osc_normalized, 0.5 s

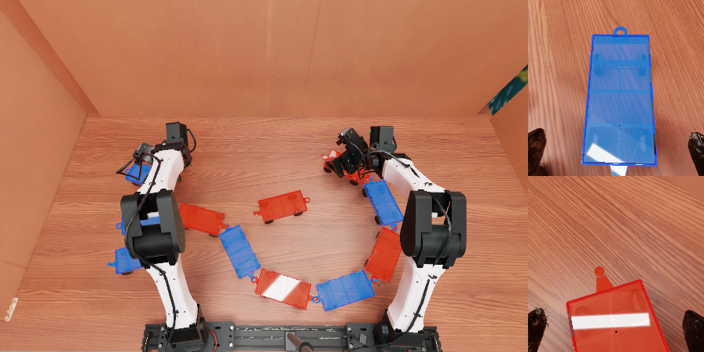R 541 -179 77, 54 48 -70, 67 -74 0, 97. L 464 423 98, 18 65 -73, 96 -29 -2, 97. Camera 17 54 890, 48 2 -88, 1 -100 -2

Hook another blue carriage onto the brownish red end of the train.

[0.000, 0.000, 0.000, 0.000, 0.000, 0.000, -1.00, 0.017, 0.004, -0.125, -0.027, 0.010, -0.027, -1.00]
